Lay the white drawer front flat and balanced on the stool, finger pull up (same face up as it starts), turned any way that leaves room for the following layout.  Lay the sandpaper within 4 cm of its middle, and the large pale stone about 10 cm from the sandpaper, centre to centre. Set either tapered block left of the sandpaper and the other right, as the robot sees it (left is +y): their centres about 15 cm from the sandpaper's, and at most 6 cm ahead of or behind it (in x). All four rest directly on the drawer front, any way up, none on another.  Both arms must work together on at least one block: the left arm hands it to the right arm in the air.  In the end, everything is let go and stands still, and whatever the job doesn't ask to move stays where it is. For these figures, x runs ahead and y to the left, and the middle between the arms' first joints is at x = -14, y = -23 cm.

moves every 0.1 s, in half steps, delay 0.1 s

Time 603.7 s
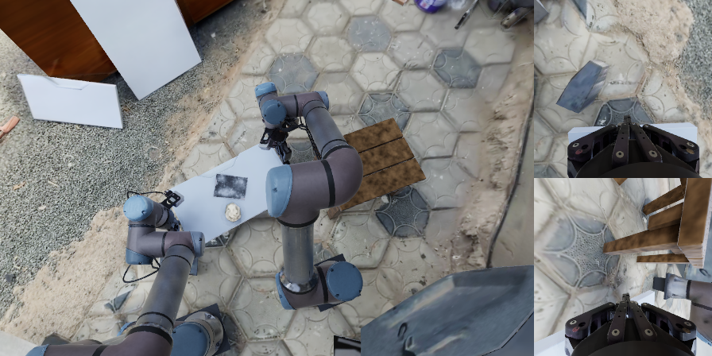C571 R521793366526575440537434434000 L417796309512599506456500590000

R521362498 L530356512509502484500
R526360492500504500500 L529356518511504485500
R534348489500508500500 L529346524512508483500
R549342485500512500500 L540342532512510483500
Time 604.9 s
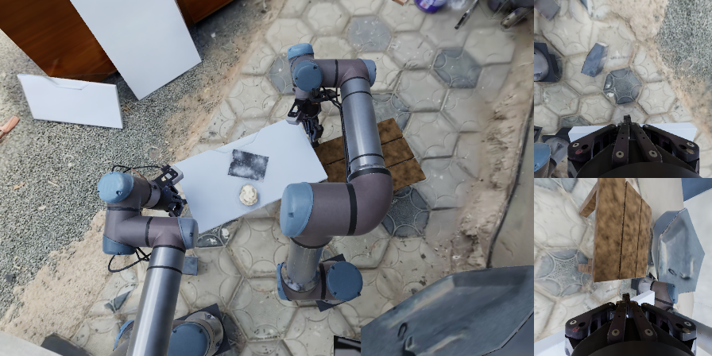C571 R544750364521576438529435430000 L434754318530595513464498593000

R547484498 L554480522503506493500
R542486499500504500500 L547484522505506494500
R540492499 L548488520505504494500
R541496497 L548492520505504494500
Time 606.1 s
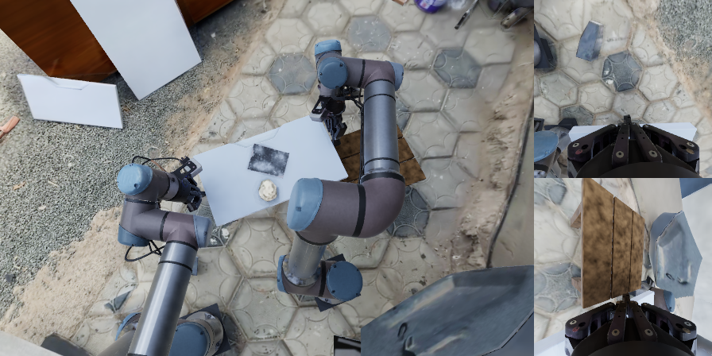C571 R560748364518576437526435429000 L449753324535592514469497595000

R540504499499506502500 L549502518503504493500
R543506498 L551502519503506493500
R545506498 L553502520503506493500
R545506498500504500500 L553504520503506493500
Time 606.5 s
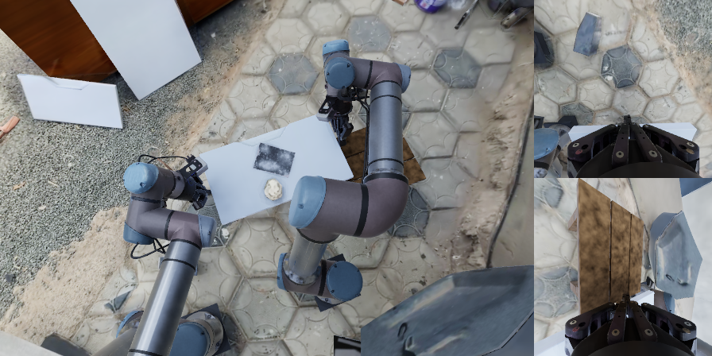C571 R566748364517576437525435428000 L454753325537592515470497595000

R547506499 L553504518503506493500
R536504499500504500500 L543502516503504495500
R536504499 L543502516503504495500
R537504497501504503500 L545502516503504495500
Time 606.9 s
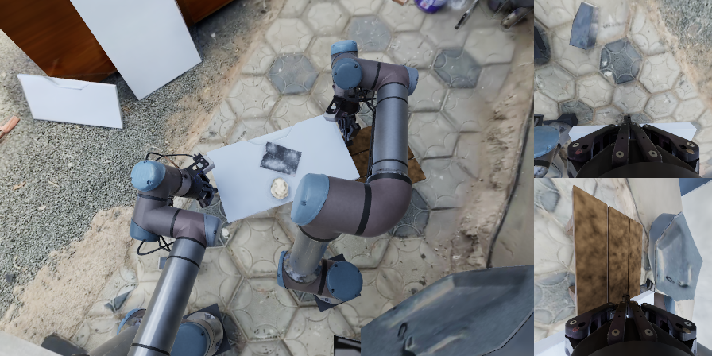C571 R571749364517576437524435428000 L459754327539591515472497596000

R540506499 L549502518503504493500
R543506498501504503500 L552502517503506493500
R545506498 L553504518502506492500
R545506498499506502500 L553504518502506492500
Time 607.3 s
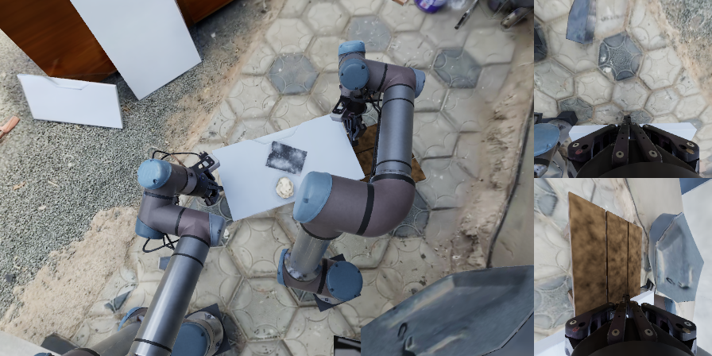C571 R576750364516576437523436427000 L464755329541590515473496596000

R545506498 L553504518502506492500
R545506498 L553502520503504493500
R545508498499504502500 L553500520503504493500
R544508500 L553500520503504493500
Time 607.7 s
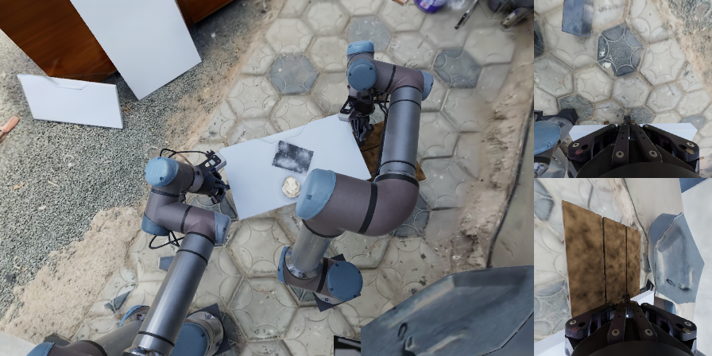C571 R582750364515576437522436427001 L469756331543589514474497597000

R547508499499504502500 L553500520503506493500
R547508499 L554500521503506493500
R547508499499506502500 L554500521503506493500
R547508499 L554500521503506493500
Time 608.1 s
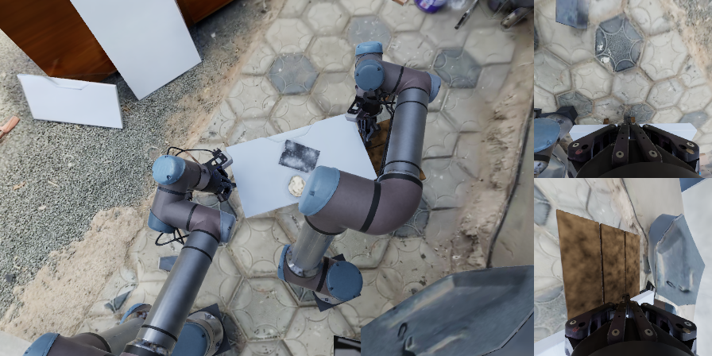C571 R588751364514576437521436426001 L474757333545588514476497597000

R547508499 L555500519503506493500
R536506499 L545498516503504493500
R535506501500504500500 L545498516503504493500
R538508500 L547498517503504493500
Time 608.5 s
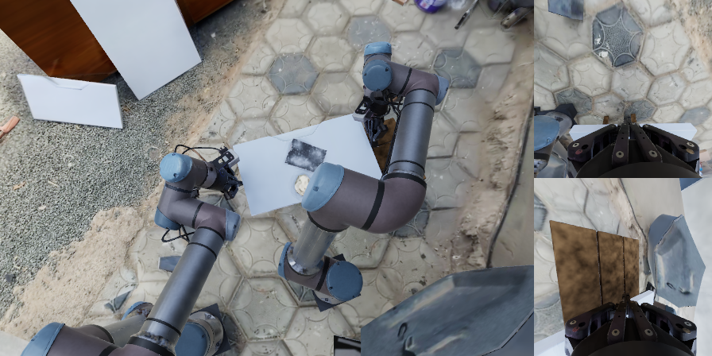C571 R593751364513577437519436426001 L479758334547587514477496597000

R539508500499504502500 L551498519503506493500
R544508500499504502500 L553500518503506493500
R544508500 L555500519503506493500
R547508499499506502500 L555500519503506493500
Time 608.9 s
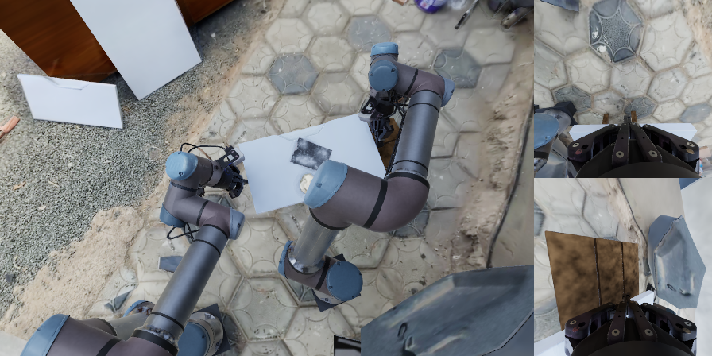C571 R598752364512577437518436425001 L484759336548586514479496598000

R547508499 L555500519503506493500
R536508499 L545498516503504493500
R536508499 L546498515503504493500
R536508499499504502500 L548498515503504493500
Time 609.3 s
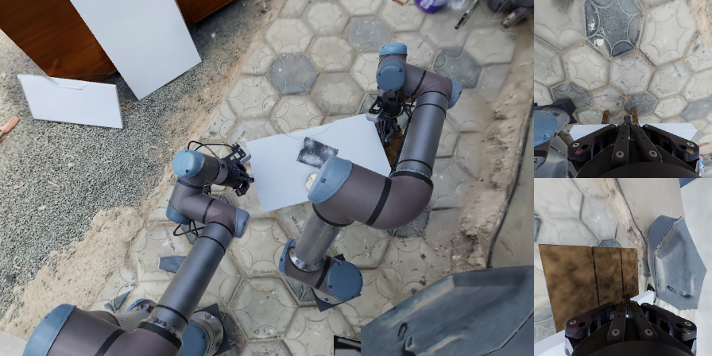C571 R604752364511577437517436425001 L489759338550585514480496598000

R539508500 L552498517503506493500
R542508499 L553500518503506493500
R544508500499504502500 L555500519503506493500
R547508499 L555500519502506492500
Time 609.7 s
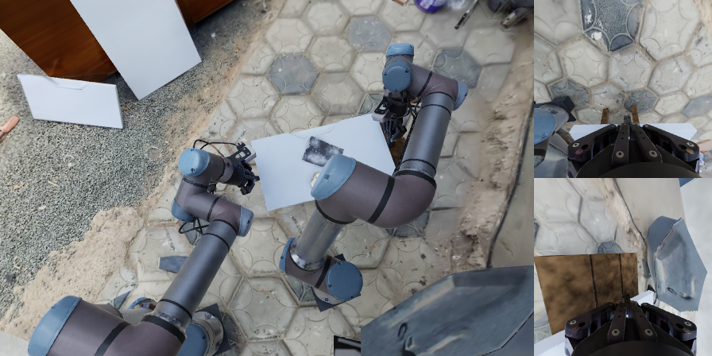C571 R609753364510577437516436425001 L494760340552584514481495598000

R547508499499506502500 L555500519502506492500
R536506499 L546498515502504492500
R536506499 L546498515503504493500
R536506499 L548498515503504493500
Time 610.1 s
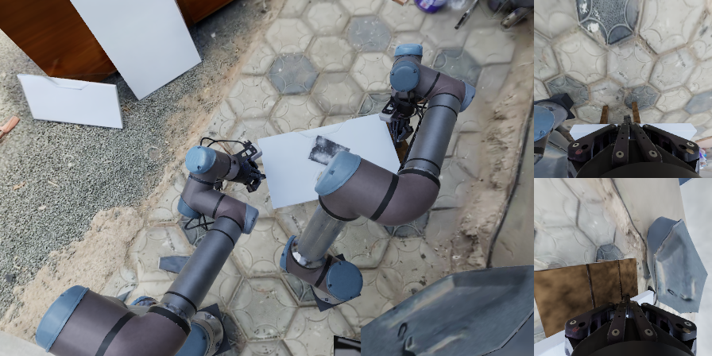C571 R614754365509577437514436425001 L499761341554583513483496598000

R539508500499504502500 L550498516503506493500
R542508499 L553498518503506493500
R544510500 L555498519503506493500
R547510499499504502500 L555500519503506493500
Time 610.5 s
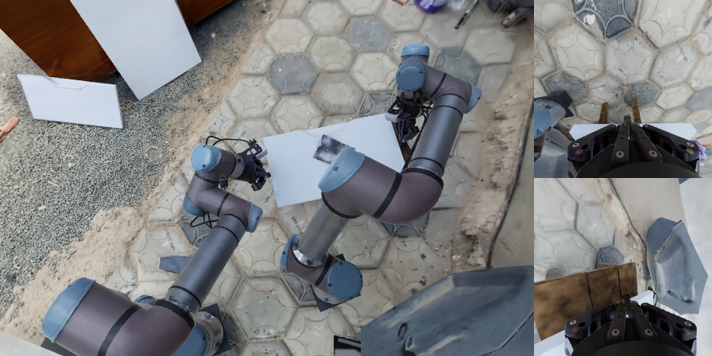C571 R619754365509577436513436424001 L503762343556582513484495599000

R547510499 L558500518502506492500
R535508501 L546498515502504492500
R535508501501504503500 L546498515501504494500
R536508499 L546498515503504495500
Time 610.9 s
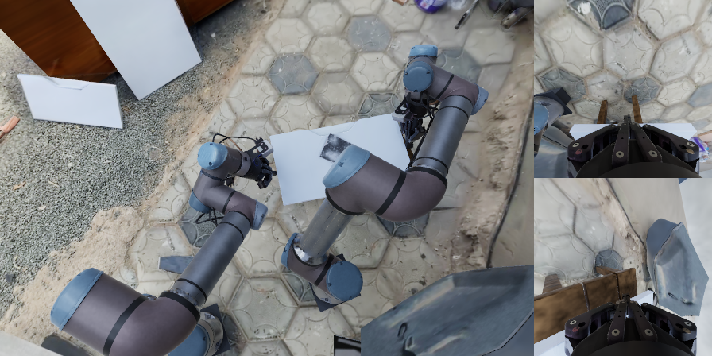C571 R624755365508577436512436424001 L508763345558581513485495599000

R539508500501504503500 L551500514503506495500
R542510499499504502500 L554500516503506495500
R545510498500506500500 L556502517503506495500
R545510498 L556502517503506493500
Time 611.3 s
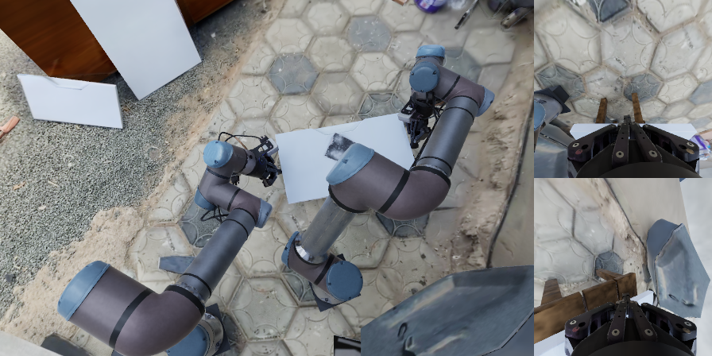C571 R629756365507577437511436424001 L513763347559580512487495599000

R545510498 L556502517503506493500
R542510499 L552500515503506493500
R541510501499504502500 L552500515503506495500
R541512501 L553502513502504496500
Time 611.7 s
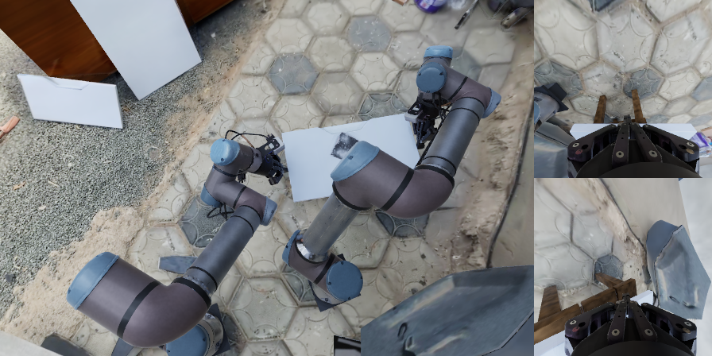C571 R635756365506577437509437423001 L518764349560579512488494599000

R543514502 L555504514
R543514502 L556504512
R542514504 L553504513502504496500
R539514502 L551504513
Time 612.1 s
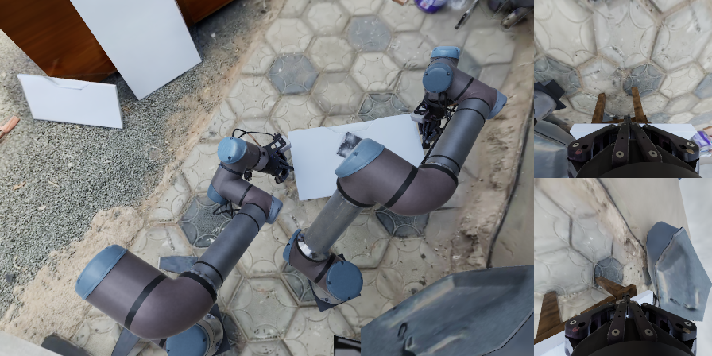C571 R640757365506577437509436423001 L524766350560579511489494599000

R530512503 L543502511
R528512502 L541502508
R525512503 L537502506
R522514504 L537502506
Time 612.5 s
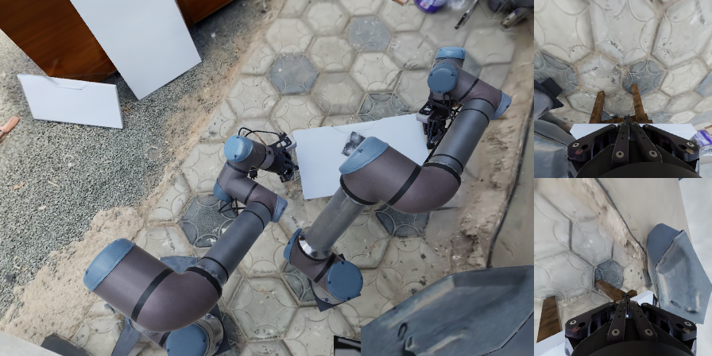C571 R645759366506577437509436423001 L528767351561579511490494599000

R521514503 L535502505
R521514503 L533502504
R519514502 L531502503
R513512501 L525500503
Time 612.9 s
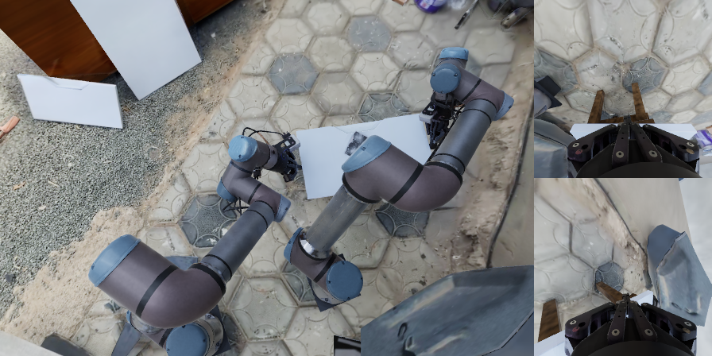C571 R648760366506577437509436423001 L531768352561578511490494599000

R508512502 L521502503
R504514500 L519504502
R503516499 L516506503
R503516499 L514506502
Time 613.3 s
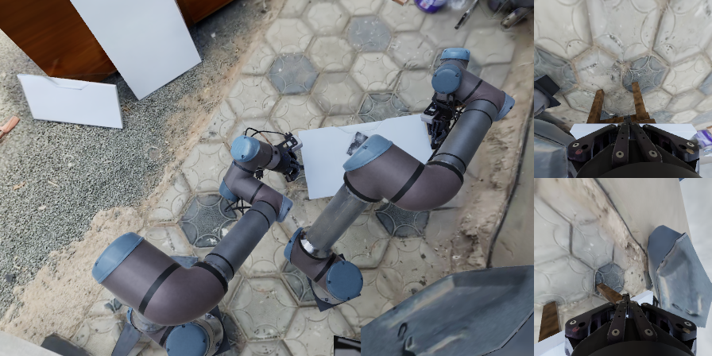C571 R649761366506577437509437423001 L532769352561578511490494599000

R501518498 L514506502
R501518498 L513506501
R500516500 L513506500
R498516499 L513504500
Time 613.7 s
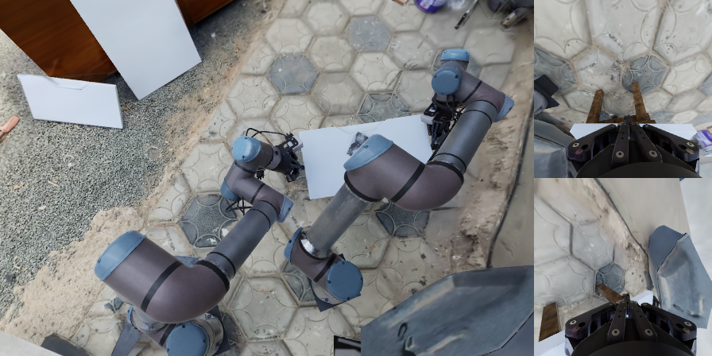C571 R649762366506577437508437423001 L533770353561578511490494599000

R498514499 L512504499
R498514499 L512504499
R499514497 L512504499
R499514497 L512504499
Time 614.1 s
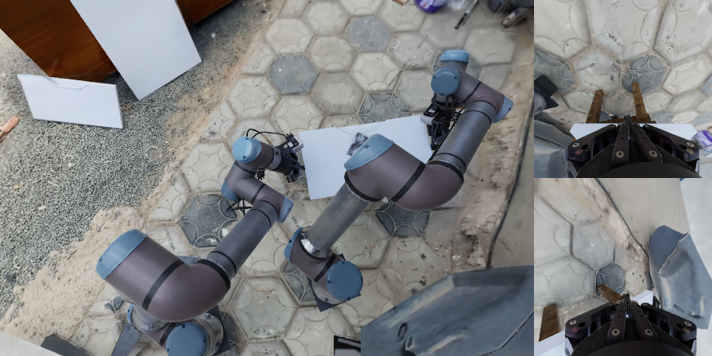C571 R650763367506577437508437423001 L533771353561578511490494599000

R499514497 L512504499
R499514497 L512504499
R498514499 L512504499
R498514499 L512504499
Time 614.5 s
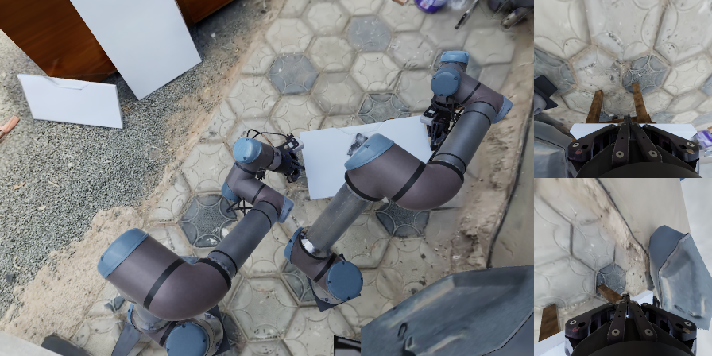C571 R650764367506577437509437423001 L533772353561578511490494599000

R498514499 L512504499
R496512498 L512504499
R496510498 L509502500
R496508498 L509500500
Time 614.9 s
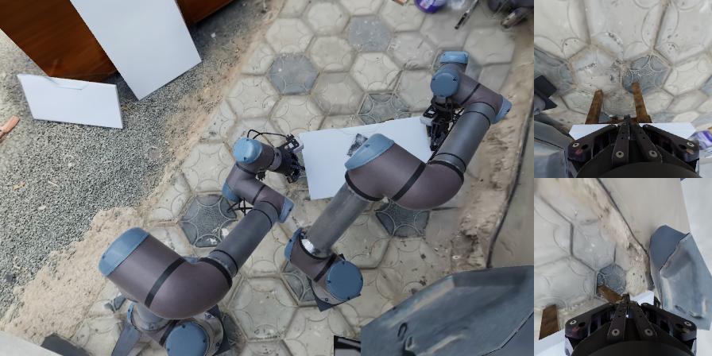C571 R650765367506577437508437423001 L533773353561578511490494599000

R496506498 L509498500
R496506498 L509496500
R496506498 L509496500
R496506498 L510496498
R496506498 L510496498
R496504498 L510496498
R496504498 L509496500
R496504498 L509496500
R496504498 L509496500
R496504498 L509496500
R507490499 L491486496
R515474500 L475478493
R512460499 L437474475498500499500
R506450496 L399474460497498503500
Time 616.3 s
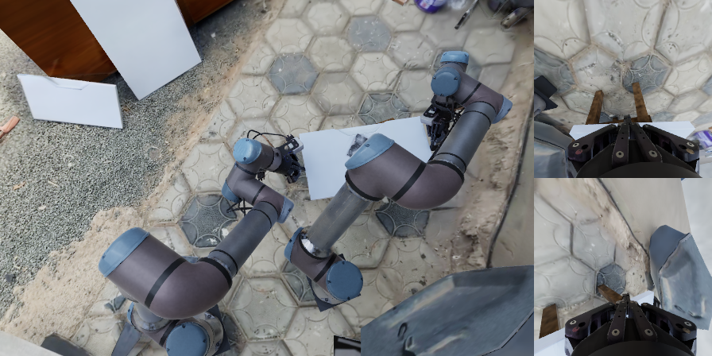C571 R650763367505577437509436423001 L532771352562578511491494599000

R468448488504494511540 L359490433490494507540
R427450482506486520540 L331500412487490509540
R374452473513472534540 L314510393481486513540
R332460467519460546540 L304518379478484514540
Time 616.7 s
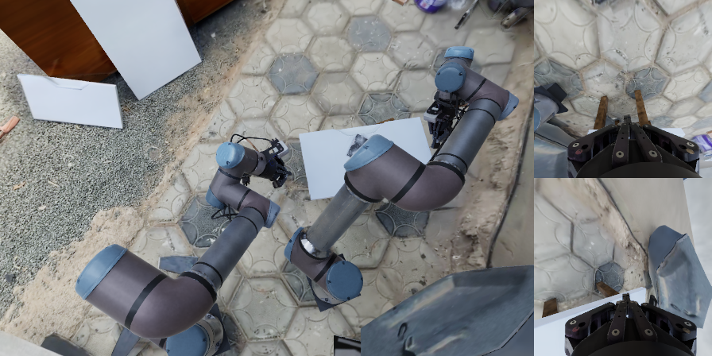C571 R645757366503578438515438423011 L515770344559580509488497599007

R304468461524448557540 L301526373475480517540
R289474461530440564540 L300530369474478519540
R279480458536430571540 L300532366473476521540
R276484457541422574540 L300534364470474522540
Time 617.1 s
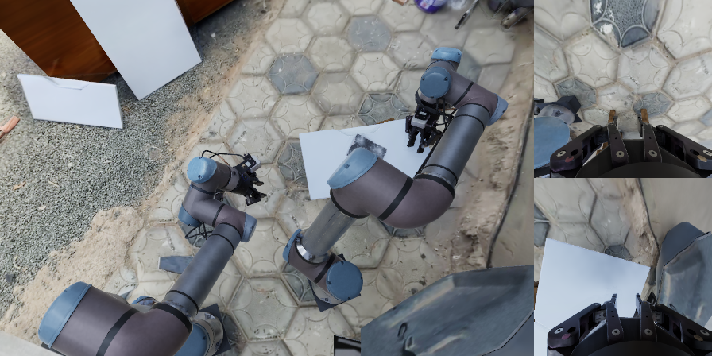C571 R622753361495584446545454424047 L491773329553585505480507598043

R273484458549414575540 L299534362469474523540
R273486458554408575527 L303536359469472525535
R272486459561402574514 L305536354470470528521
R272486459566398572508 L310536349470470528510
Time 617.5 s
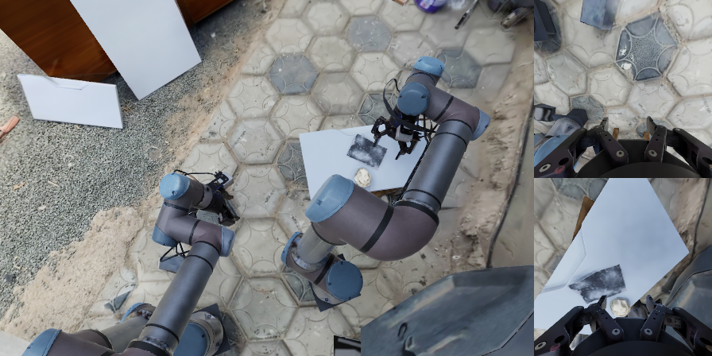C571 R594751356484591461580489441085 L467777312543590500468516593081

R272486459572394568500 L315534342471468531507
R272484459576392564500 L319534338471468531500
R274484460582390557500 L324534331472466531500
R274484460586390553500 L330534328472466531500
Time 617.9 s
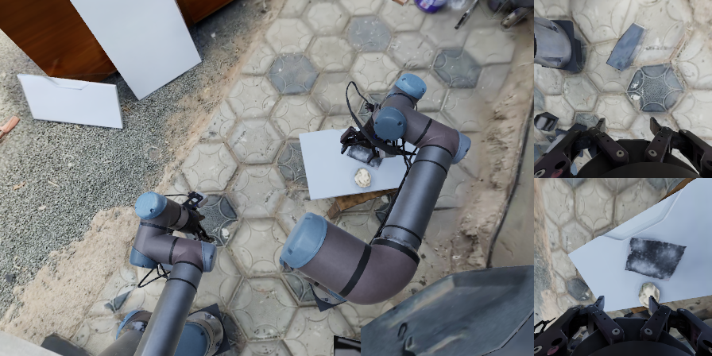C571 R566749351470593479595527483087 L445781294532594494453522586088

R274484460589392545500 L336534321474466532500
R274484460594394541500 L342534317474466532500
R272484459595400533500 L347534311477468531500
R272484459597404529500 L352534309477468531500
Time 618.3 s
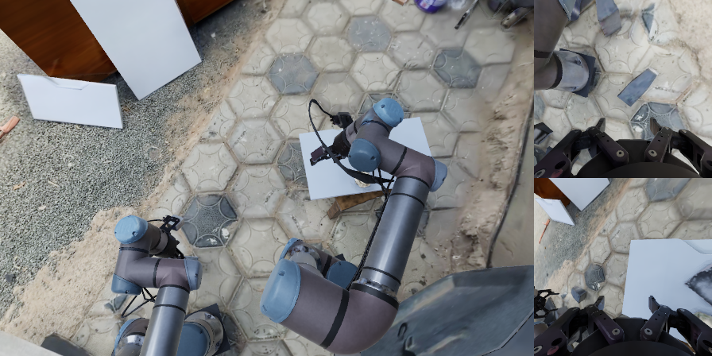C571 R538747347457590498583540538087 L425785273521597487439523575088

R273482458596410522500 L356534306480470530500
R273482458594414517500 L358534305482470529500
R273482458589422512500 L359536303483472527500
R274480456586428509500 L362536302486474526500
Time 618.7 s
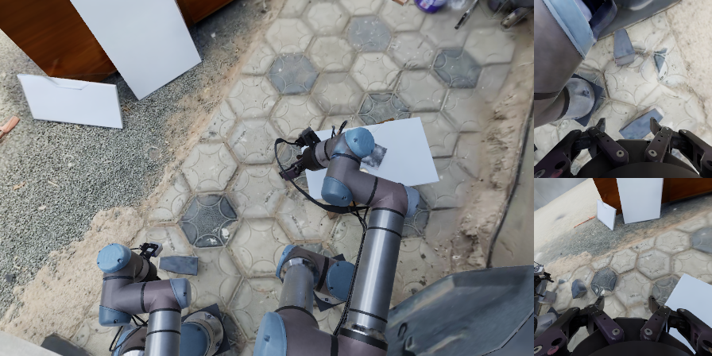C571 R510745343447584515558523578087 L407789250510598481427520565088

R285482456576440506500 L364540303487476525500
R294482456568448505500 L367544305487478523500
R330484464553462504500 L383550323489482519500
R360486469540472503500 L400554344493486515500
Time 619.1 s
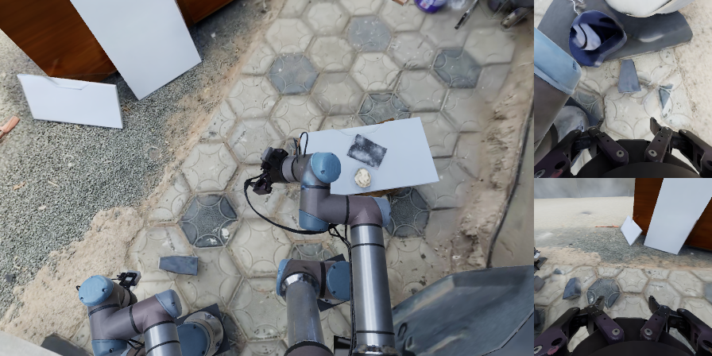C571 R484743338440576526536497593087 L390794227502597477419515556088

R408492480526482501500 L431560382494492508500
R444496488515490500500 L457564416496496505500
R471498496509494500500 L478552448
R487500499 L490536469
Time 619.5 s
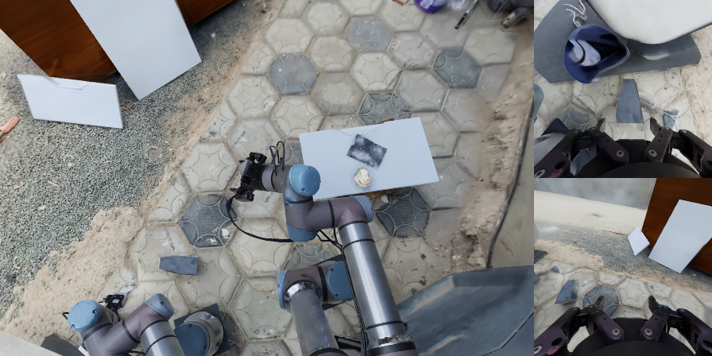C571 R473742335438572529529487595087 L381801213499597475417513553088

R495502502 L495522482
L498512490
L500506496
L499504497
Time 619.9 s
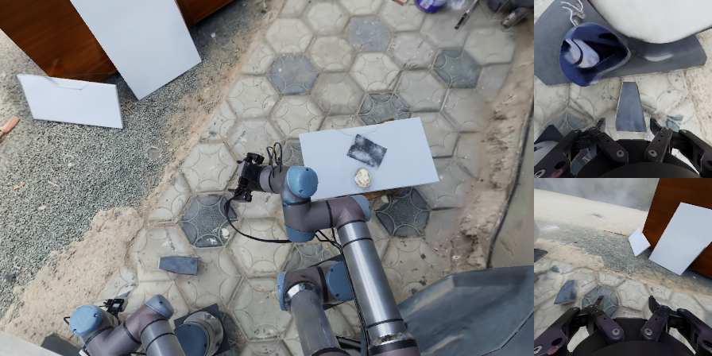C571 R473742335437572530529486595087 L381803212499597475416513553088

hold
hold
hold
hold
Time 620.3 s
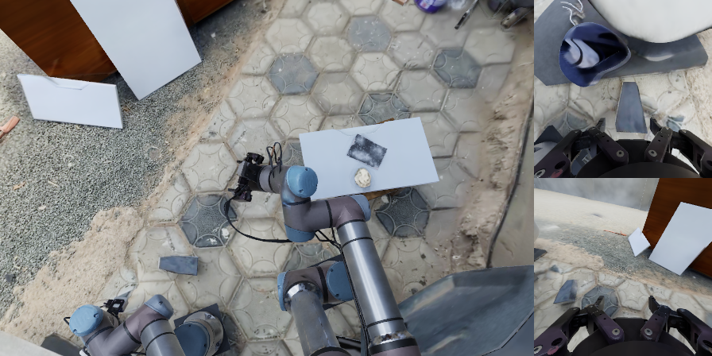C571 R473742335438572530529486595087 L381804211499597474416513553088

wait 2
L496512498
L492528494
L488558488502500501500
L485584480
L488594477
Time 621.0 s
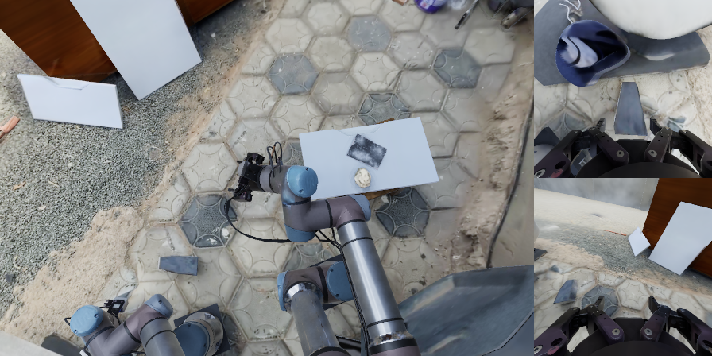C571 R473742335438572530529486595087 L380808211499597475416513553088

L492594474
L497578479
L499562482
L501540487
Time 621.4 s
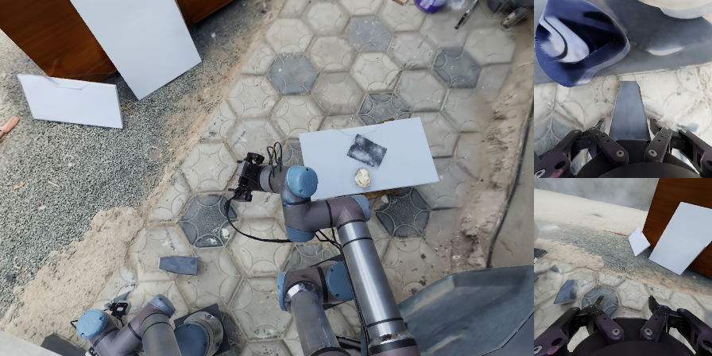C571 R473742335438572530529486595087 L379819208499597475416513553088

L502524492
L500510496499500502460
L501502498499500502460
L500496500499500502460
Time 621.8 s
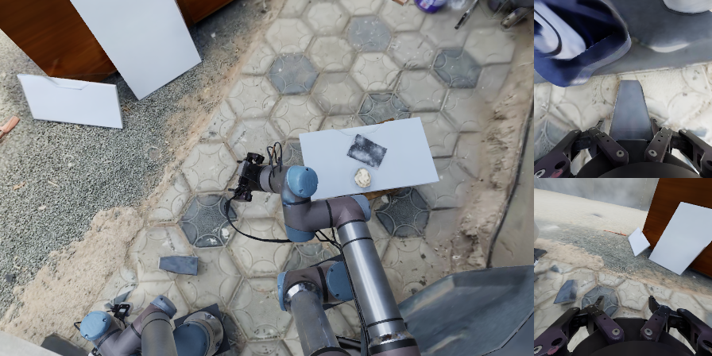C571 R473742335438572530529486595087 L379822207499597475416513553088

L500492500
L500490500500500500460
L500490500500500500460
L499492502502500501460
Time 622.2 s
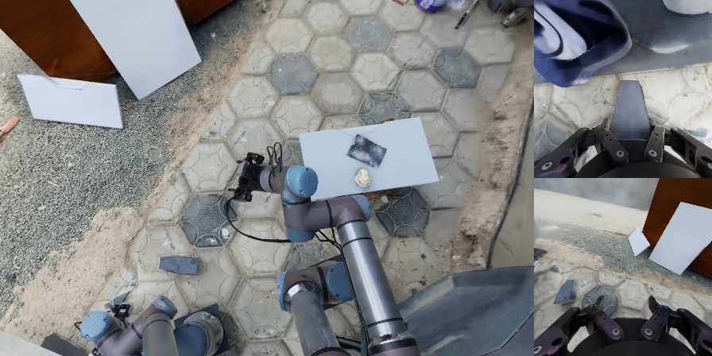C571 R473742335438572530529486595087 L379821207498597474416513553073

L497492503502500501460
L497494503
L498496504
L499498502
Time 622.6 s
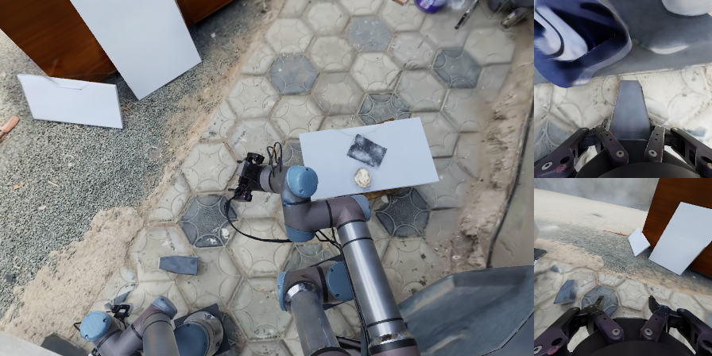C571 R473742335438572530529486595087 L379820207498597475416512553073

L499498502
hold
L499478502
L499460502
L504428511
L511404520
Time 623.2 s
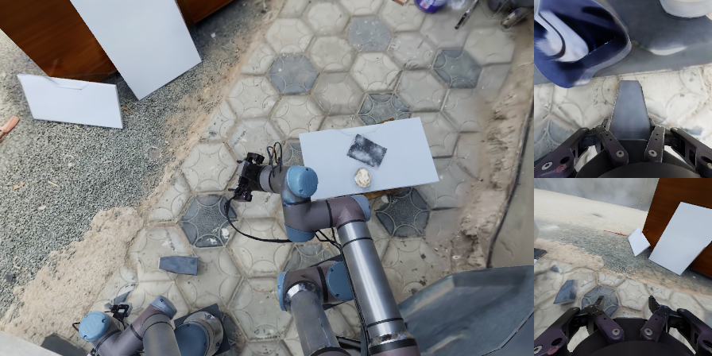C571 R473742335438572530529486595087 L379817207498597475416512553073

L530386560502488501490
L549374595504476502490
L569374633507460503490
L584378657509448504490
